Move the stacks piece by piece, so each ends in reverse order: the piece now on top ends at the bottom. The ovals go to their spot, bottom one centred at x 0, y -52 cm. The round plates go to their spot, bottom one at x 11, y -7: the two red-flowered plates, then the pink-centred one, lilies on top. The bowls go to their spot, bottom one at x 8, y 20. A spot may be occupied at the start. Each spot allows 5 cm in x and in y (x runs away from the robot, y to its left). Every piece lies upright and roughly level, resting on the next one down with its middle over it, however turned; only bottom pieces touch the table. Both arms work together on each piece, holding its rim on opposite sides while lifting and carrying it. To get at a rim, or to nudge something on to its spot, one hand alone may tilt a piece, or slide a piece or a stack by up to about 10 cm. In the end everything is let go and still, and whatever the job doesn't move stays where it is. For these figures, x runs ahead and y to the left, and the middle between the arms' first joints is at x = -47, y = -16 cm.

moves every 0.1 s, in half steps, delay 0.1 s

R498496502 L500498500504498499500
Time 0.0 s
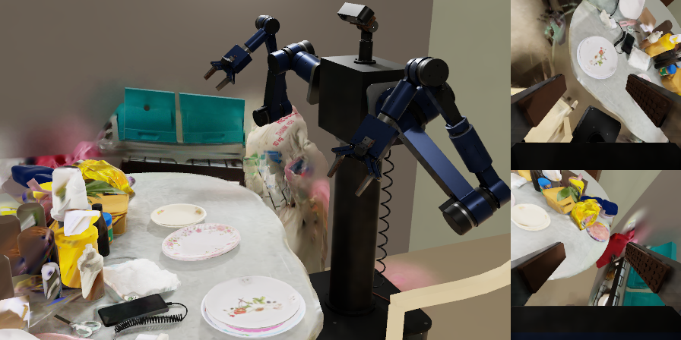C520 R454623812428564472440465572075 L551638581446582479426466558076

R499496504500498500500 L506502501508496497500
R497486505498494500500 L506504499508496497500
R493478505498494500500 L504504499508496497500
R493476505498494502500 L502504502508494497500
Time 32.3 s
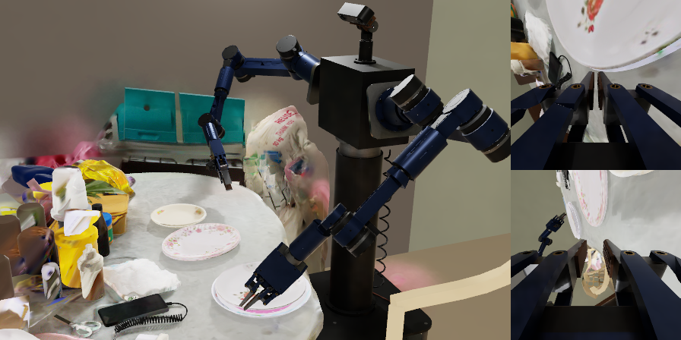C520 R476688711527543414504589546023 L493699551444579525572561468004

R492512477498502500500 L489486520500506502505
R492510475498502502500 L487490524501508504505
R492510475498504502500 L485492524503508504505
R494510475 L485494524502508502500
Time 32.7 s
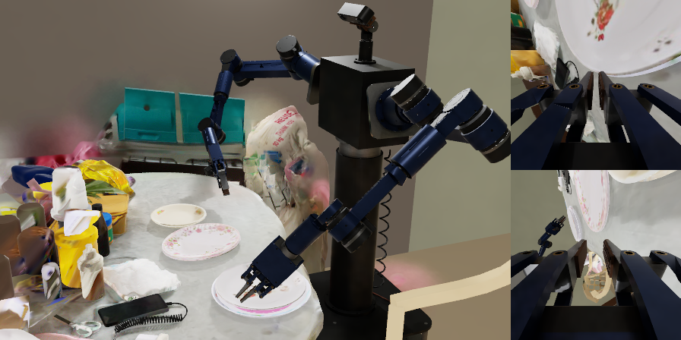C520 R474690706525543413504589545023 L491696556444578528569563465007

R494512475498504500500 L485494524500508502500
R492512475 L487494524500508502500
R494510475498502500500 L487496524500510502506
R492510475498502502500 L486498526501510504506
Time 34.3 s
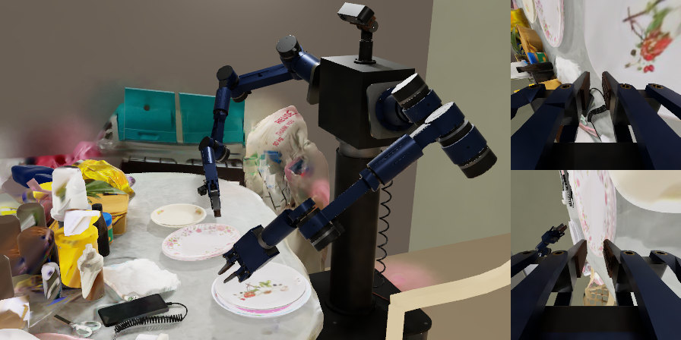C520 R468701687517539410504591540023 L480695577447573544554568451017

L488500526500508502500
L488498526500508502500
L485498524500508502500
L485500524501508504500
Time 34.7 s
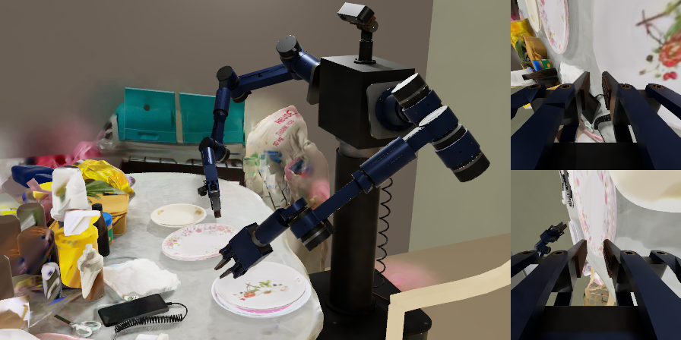C520 R468701686517539410504591540023 L477695583449572547550569448017

L488500526501508504500
L488498526502508502500
L486498526502508502500
L485500524500508502500
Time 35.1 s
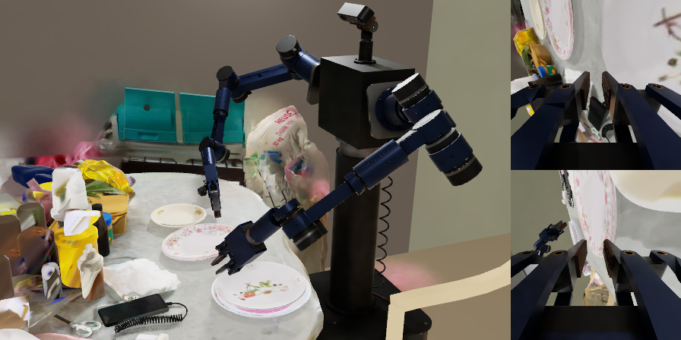C520 R468701686517539410504591540023 L474695588451571551546571446017

L488500526500508502500
L485498524500508502500
L485498524500508502500
L486498526500510502500
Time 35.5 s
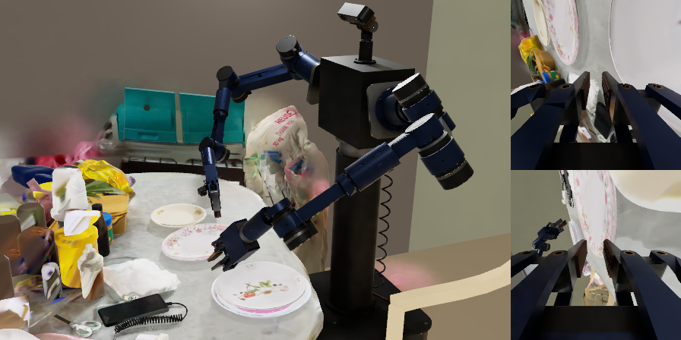C520 R468701686517539410504591540023 L471695593453570554541572444017

L488500526500510502500
L485500524501508504500
L486500526501508504500
L488500526500508502500
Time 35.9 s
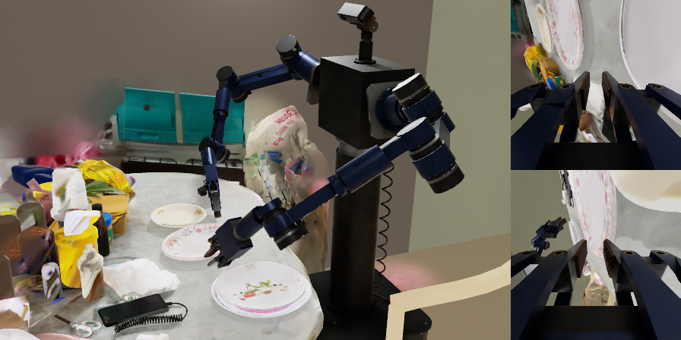C520 R468701686517539410504591540023 L469695599455569557536572441017

L487498524502508502500
L487498524502508502500
L486500526500508502500
L486500526501510504500
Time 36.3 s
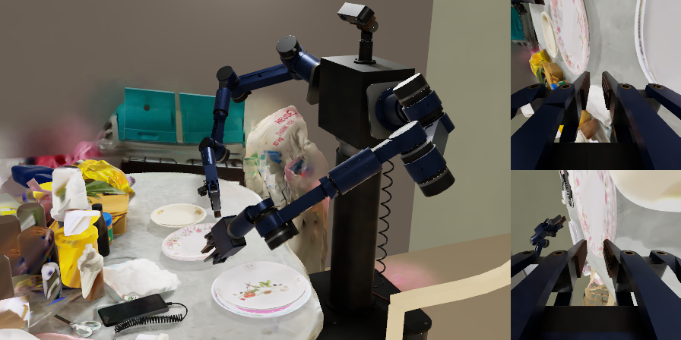C520 R468701686517539410504591540023 L466695604458567560532574440017

L488500526501510504500
L487500524500508502500
L485500524500508502500
L486500526500510502500
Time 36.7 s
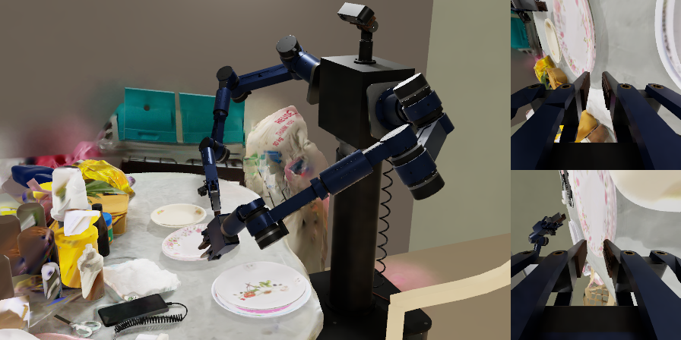C520 R468701686517539410504591540023 L463695609460566563526574438017

L488500526500510502500
L487500524500508502500
L489500520500506502500
L491500520502506502500
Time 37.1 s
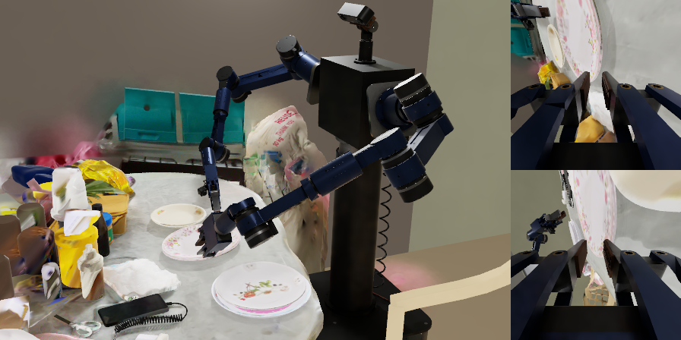C520 R468701686517539410504591540023 L460695615464566566520575437017

L491500518502506502500
L492504515
L494508511500502502500
L495508509
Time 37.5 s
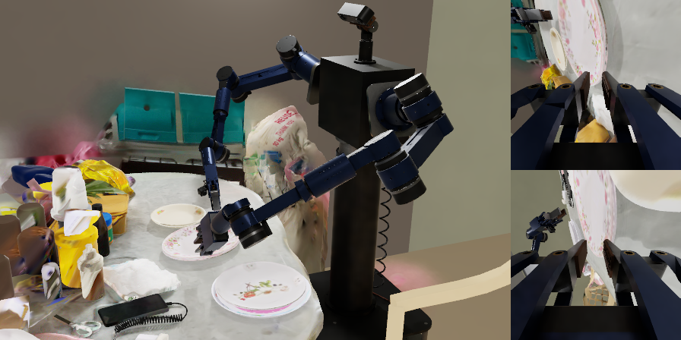C520 R468701686517539410504591540023 L459696618465565568517576437017

L495508509500502500500
L495506509
L495506507
L497506507500502500500
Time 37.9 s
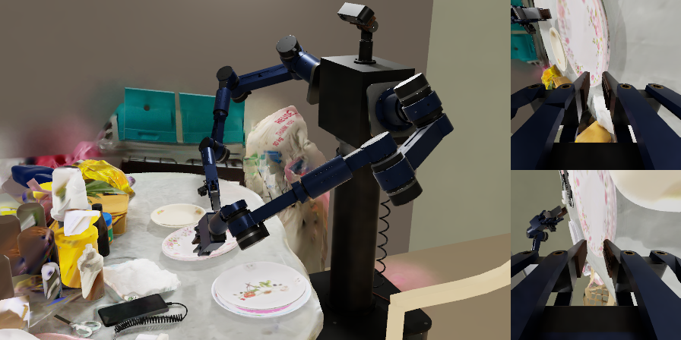C520 R468701686517539410504591540023 L458697620466564569516576437017

L497504507
L499504504
L499504504
L499504504
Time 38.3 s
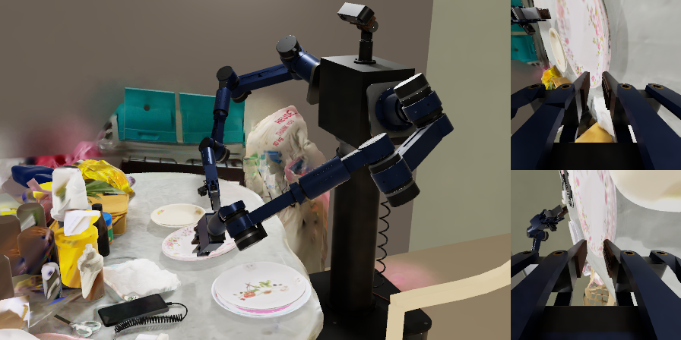C520 R468701686517539410504591540023 L457698621466564569516576437017

L499502504500502500500
L496502503
L496502503
L498502502
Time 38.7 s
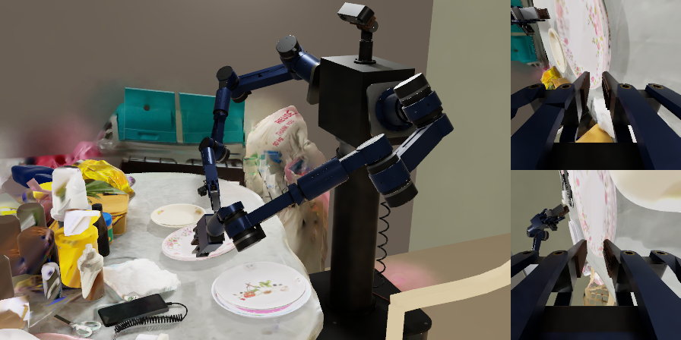C520 R468701686517539410504591540023 L457699622467564569515576437017

L498502502
L498502502
L498504502500502502500
L498504502
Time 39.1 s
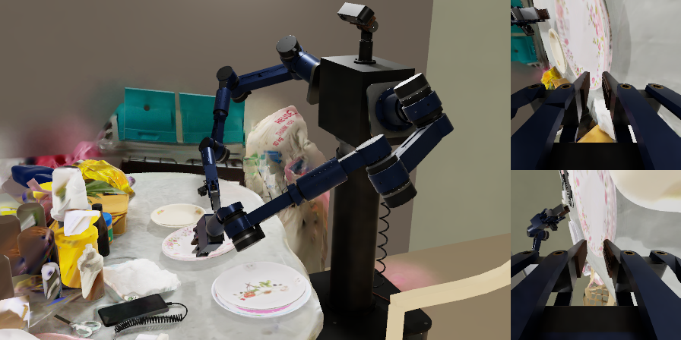C520 R468701686517539410504591540023 L456699623467564569515576437017

L499502504
L499502504
hold
hold
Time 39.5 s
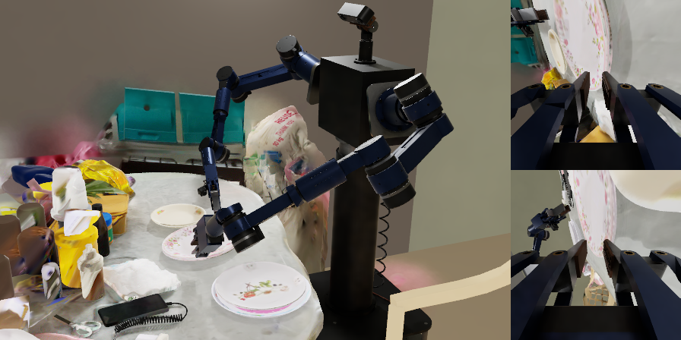C520 R468701686517539410504591540023 L456700624467564570514576437017

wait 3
L494502503
L491504505501498496500
L485506508501496494500
L481508511501496496500
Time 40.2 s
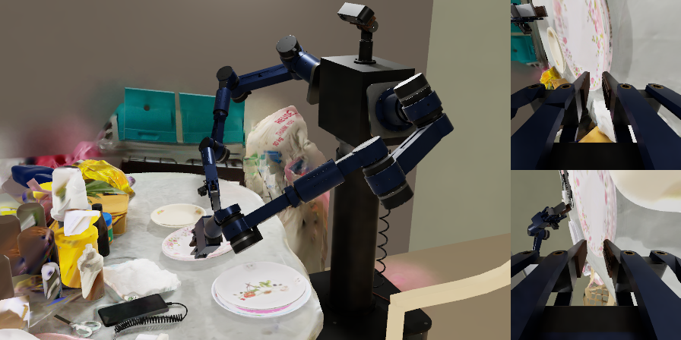C520 R468701686517539410504591540023 L455701624467564569516576437017

L487504510501496496500
L489504508503496495500
L485506508503496495500
L485506510501496496500
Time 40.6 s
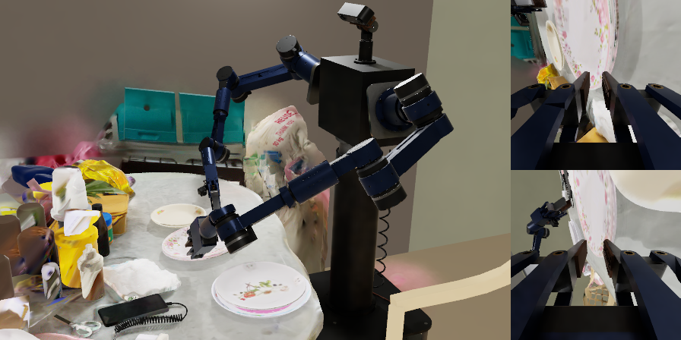C520 R468701686517539410504591540023 L452702626467564569521576439017

L491504507
L493504505502498498500
L491504505501496496500
L491504505501496496500
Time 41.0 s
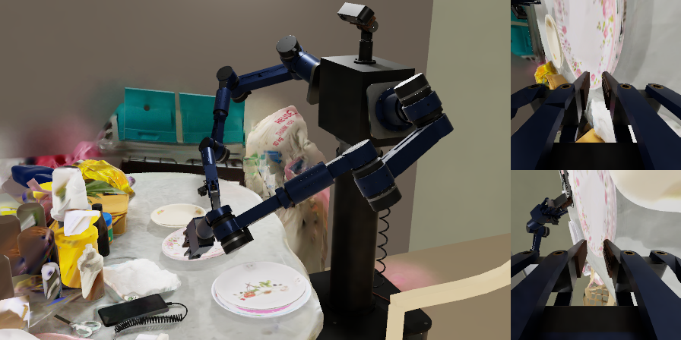C520 R468701686517539410504591540023 L450703627467564569524577440017

L491504505501496496500
L493504505
L495504505
L497506505
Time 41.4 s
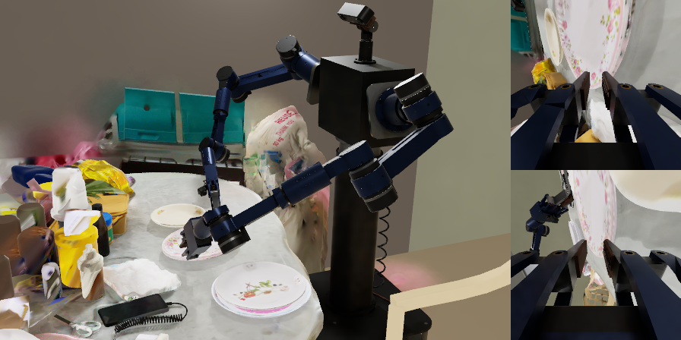C520 R468701686517539410504591540023 L448704628467565569527576442017

L499506504
L499506504
L498504502
L498504502
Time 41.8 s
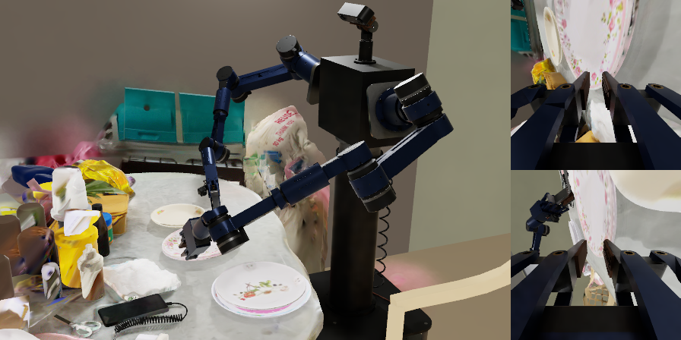C520 R468701686517539410504591540023 L447705629467565569527576442017

L498504502
L499504504
L498504502
L500504502
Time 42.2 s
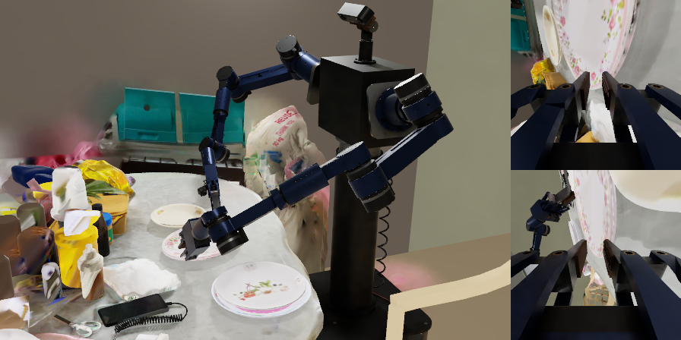C520 R468701686517539410504591540023 L447705629467564569527576442017

L500506500
L500504500
L500504502
L500504500
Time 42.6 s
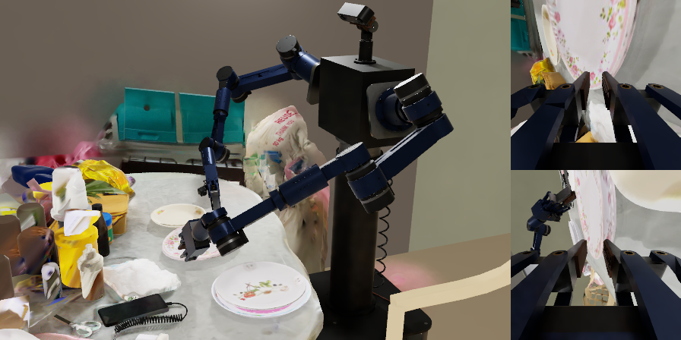C520 R468701686517539410504591540023 L447706629467564569527576442017

L500506500
L500506500
hold
hold
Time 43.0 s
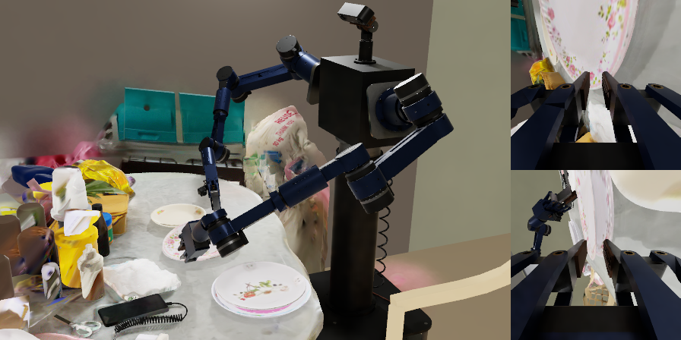C520 R468701686517539410504591540023 L446707629467564569527577442017

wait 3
R500500498
R499500494
R500500486
R501502480
R503502479
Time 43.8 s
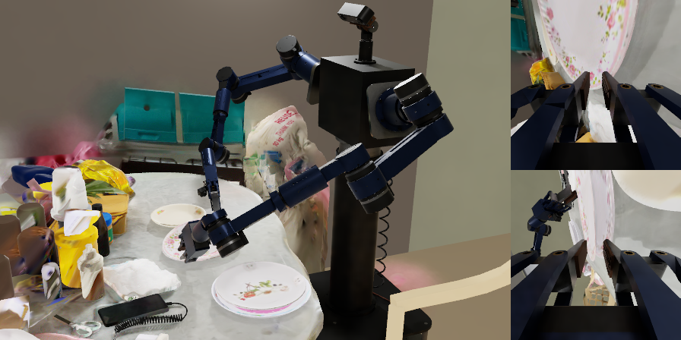C520 R469701685517539410505591540023 L446707629467564569527576442017

R501504480
R503506479
R505508479
R504504487500502500478
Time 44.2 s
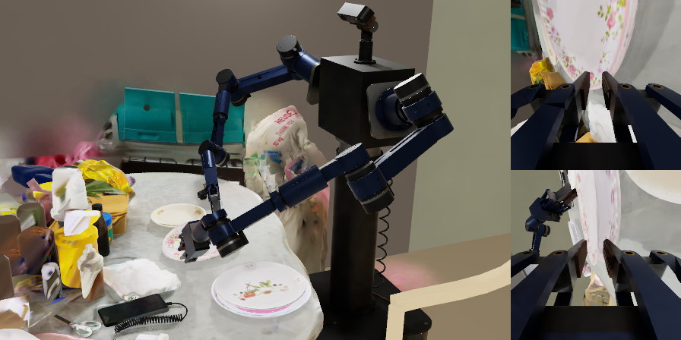C520 R469703680517539410504591540023 L446707629467564569527576442017

R502500498500502500478
R500500500500500498488
hold
hold
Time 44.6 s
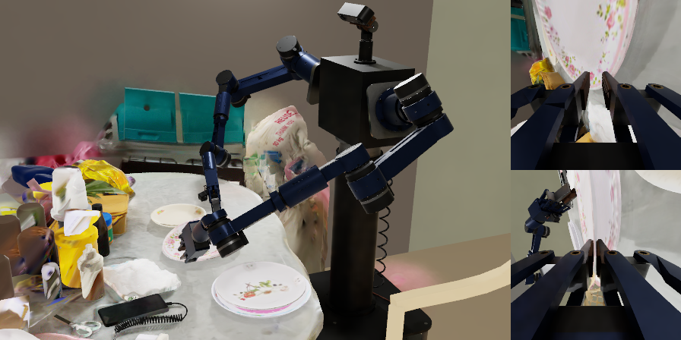C520 R469703679516539409506591541003 L447707629467564569527576442017

hold
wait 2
L502494498
L501488496
R500502498 L505482491
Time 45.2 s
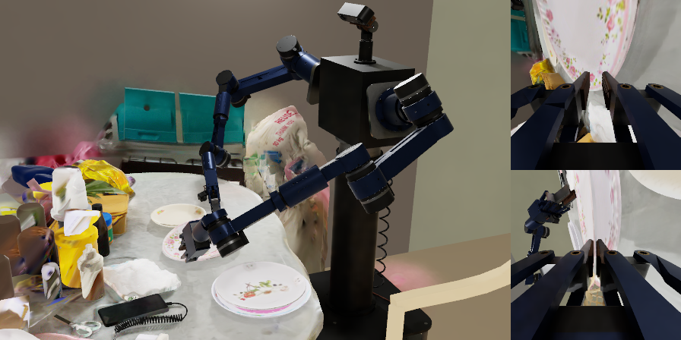C520 R469703680516539409505591541003 L447707630467564569527577442017

R500506498 L508480487
R501508492 L511486480
R500510488 L513494480500502502500
R500506490 L508498487
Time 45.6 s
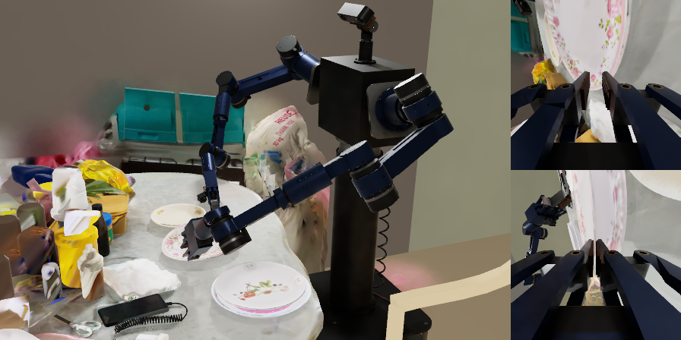C520 R469705678516539409505591541002 L449704626467564569526577441017

R500502490 L508500487
R498500486 L512500486
R500500486 L512500486498502502500
R499500492 L510500486
